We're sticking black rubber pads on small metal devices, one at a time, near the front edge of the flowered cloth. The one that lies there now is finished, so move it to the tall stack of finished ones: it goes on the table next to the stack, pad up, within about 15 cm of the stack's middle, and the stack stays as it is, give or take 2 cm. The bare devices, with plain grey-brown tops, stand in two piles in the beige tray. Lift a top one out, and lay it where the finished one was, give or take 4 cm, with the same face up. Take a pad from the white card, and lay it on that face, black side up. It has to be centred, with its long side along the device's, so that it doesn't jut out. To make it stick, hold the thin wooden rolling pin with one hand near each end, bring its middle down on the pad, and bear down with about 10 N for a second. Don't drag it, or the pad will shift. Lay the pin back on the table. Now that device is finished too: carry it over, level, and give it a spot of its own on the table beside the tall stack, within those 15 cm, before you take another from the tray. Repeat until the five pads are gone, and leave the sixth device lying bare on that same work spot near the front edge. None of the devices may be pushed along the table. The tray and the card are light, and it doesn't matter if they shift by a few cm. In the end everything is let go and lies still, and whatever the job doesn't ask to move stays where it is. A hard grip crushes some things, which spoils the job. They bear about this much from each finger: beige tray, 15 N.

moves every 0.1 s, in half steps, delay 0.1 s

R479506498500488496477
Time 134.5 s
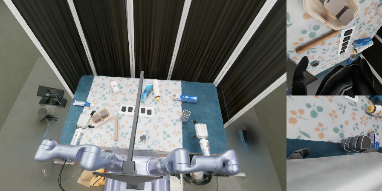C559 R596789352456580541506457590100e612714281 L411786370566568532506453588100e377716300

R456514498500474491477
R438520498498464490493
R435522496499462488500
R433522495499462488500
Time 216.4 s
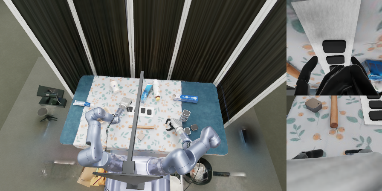C559 R553820368423564500505505600044e600724315 L474821413549587491519500598065e433720351

hold
hold
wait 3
L500512500
L500524500
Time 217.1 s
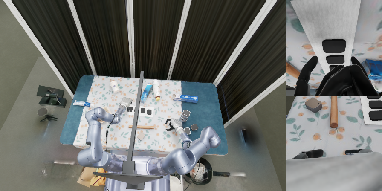C559 R553820368423564500505505600044e600724315 L475821413549587491519499598065e434721351

L500520496
L497520496
L496518500
L496522496
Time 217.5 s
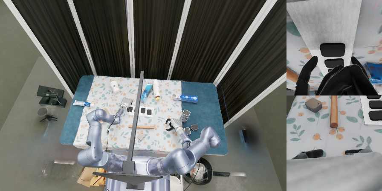C559 R553820368423564500505505600044e600724315 L475824414549587491519499598065e434724351

L497514496
L497512496
L498514499
L496518498
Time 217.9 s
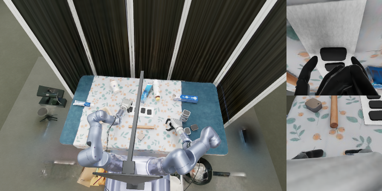C559 R553820368423564500505505600044e600724315 L475827413549587491519499598065e435727350

L497518496
L497512496
L497506496497500501494
L496506494497500501494
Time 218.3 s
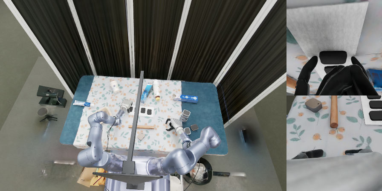C559 R553820368423564500505505600044e600724315 L475829414549587492519499598065e435729349

L496506494497500501488
L496506494497500501488
L496506496497500501488
L497504496498500499488
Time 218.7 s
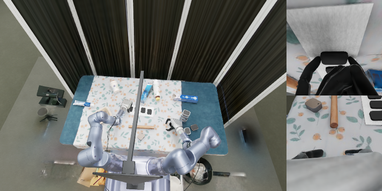C559 R553820368423564500505505600044e600724315 L475829414549587491519499598051e435729349

L497504496498500499488
L497504496499500502494
L497504496499498502494
L497504496498498499494
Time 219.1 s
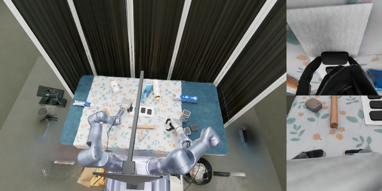C559 R553820368423564500505505600044e600724315 L475829414549587491519499598050e435729349

L499504497498500499504
L499504497
L497504496
L498504495
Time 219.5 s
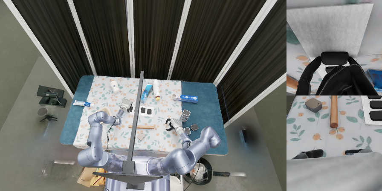C559 R553820368423564500505505600044e600724315 L475829414549587491518499598050e435728349

L498504495
L497504496
L499504497
L499504497
L500504496
L500504496
L500504496
L500504496
L500492496500500500490
L500482496
L505470489500506500490
L512458486503514499490
L519462471504526500490
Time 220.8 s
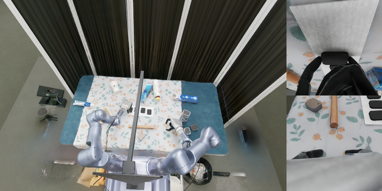C559 R553820368423564500505505600044e600724315 L475826410549586488521502598050e433725350

L523472458504534500490
L523482449503536499490
L523486449503536499490
L524488447503532499490
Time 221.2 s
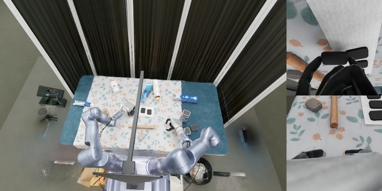C559 R553820368423564500505505600044e600724315 L480822400545586477543501590050e428720351

L525488445503530499490
L526486448503524499490
L526486448504520500490
L527488446503516499490
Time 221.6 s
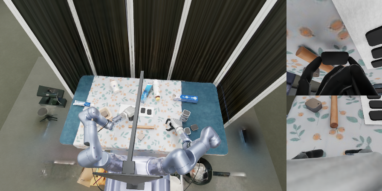C559 R553820368423564500505505600044e600724315 L484821387539586469560502580050e425718350

L529486447504512497490
L530486450504508497490
L531486446
L530486445
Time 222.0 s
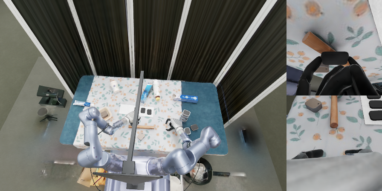C559 R553820368423564500505505600044e600724315 L489820375536587466566501575050e426719351

L530488445
L531488446
L531488446
L529490452
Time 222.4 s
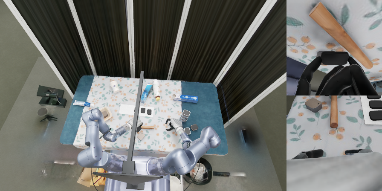C559 R553820368423564500505505600044e600724315 L494819362536587466567502575050e429723350

L525494459
L522496471
L517502479
L513506488
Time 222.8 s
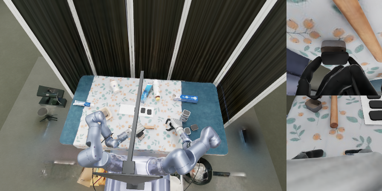C559 R553820368423564500505505600044e600724315 L498820353537587466567501575050e433729349

L509508491
L507506495
L505500498
L502502505
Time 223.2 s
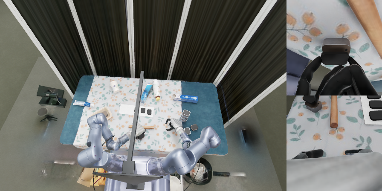C559 R553820368423564500505505600044e600724315 L499822350537586466567501575050e434733348

L501506507
L504508506
L504508506
L504504506
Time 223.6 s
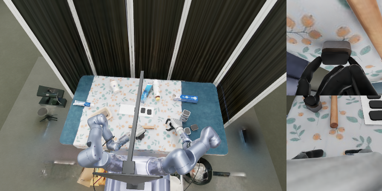C559 R553820368423564500505505600044e600724315 L499824350537587466566501575050e434734347

L504498506
L504496504
L504496506
L504496506
L502496505
L503496504
L503496504
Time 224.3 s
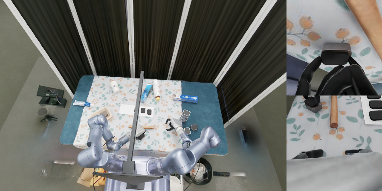C559 R553820368423564500505505600044e600724315 L499825350537587466566501575050e434735347

L501498503
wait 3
L501498503
L503498504
hold
hold
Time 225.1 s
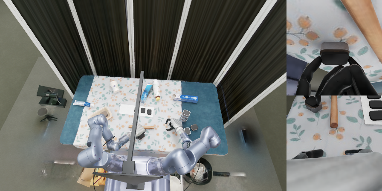C559 R553820368423564500505505600044e600724315 L500824351538587467566500575050e434735347

hold
hold
L500500500500500500514
hold
L500500500500500500496
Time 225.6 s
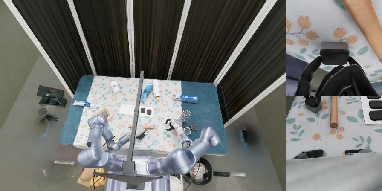C559 R553820368423564500505505600044e600724315 L500824351538587467566500575052e435734347

L500500500500500500493
hold
hold
hold
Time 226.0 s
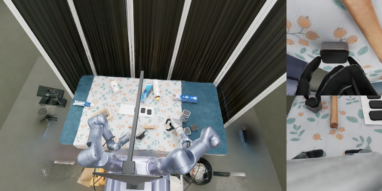C559 R553820368423564500505505600044e600724315 L500824351538587467566500575052e435734347

hold
L500500500500500500516
L500500500500500500516
L500500500500500500508
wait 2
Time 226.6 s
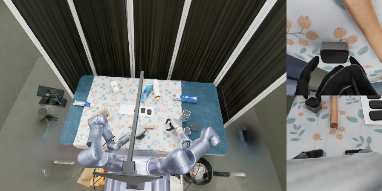C559 R553820368423564500505505600044e600724315 L500824351538587467566500575059e434734347

hold
L500488500
L500476500
L487476512496490494500
L475482523493478487500
L463490533492470485480
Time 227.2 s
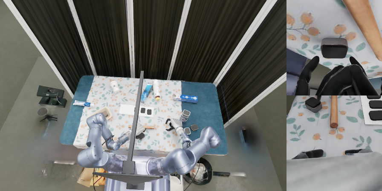C559 R553820368423564500505505600044e600724315 L498820352542585467562500578059e432732347

L463494533491468482480
L462500535491468482492
L462500535491468482500
L463500533491468482500
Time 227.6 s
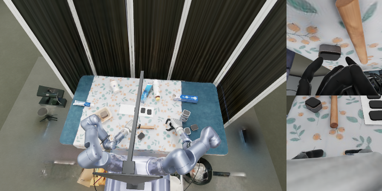C559 R553820368423564500505505600044e600724315 L491819359559576473543499590043e423734345

L463502533491468482500
L464502531490472484500
L470502525493476487500
L476502521494480490500
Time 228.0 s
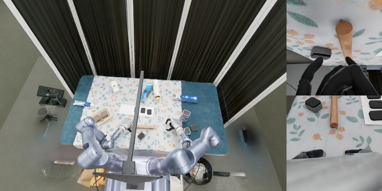C559 R553820368423564500505505600044e600724315 L484819366573566482523501597043e416735341

L486502511496490494500
L487502509497492496500
L487502507496490494500
L487502509496488494500
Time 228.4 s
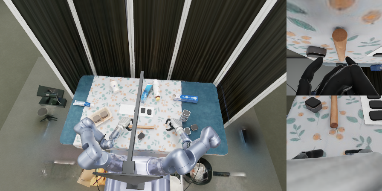C559 R553820368423564500505505600044e600724315 L481819368578562487514503599043e413736340

L488502510496490496500
L488500510496490496500
L487500509497490496500
L490502506497492496500
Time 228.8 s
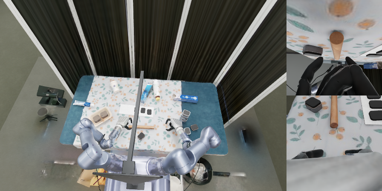C559 R553820368423564500505505600044e600724315 L479819371581559491507505600043e412736339

L494502504
hold
hold
hold
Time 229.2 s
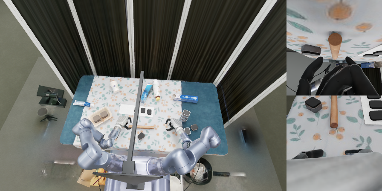C559 R553820368423564500505505600044e600725316 L478820371582557493505506600043e411736339

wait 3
R479502501
R461504503
R437504504
R435506505
R428506504
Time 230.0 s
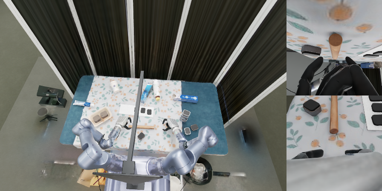C559 R544822368424565500504505600044e597728318 L478820371582557493504506600043e411736338

R430506505
R435506505 L500512500
R445508503 L500522500
R458506504 L502522496
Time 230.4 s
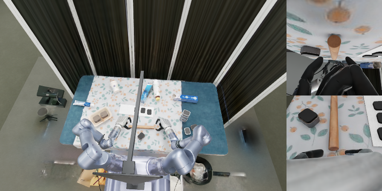C559 R531823369424564500504506600044e591734321 L477821372582557494504505600043e411737338

R469508504 L502520496
R476510504 L502520496
R479510501 L502518496
R483508503 L502514496
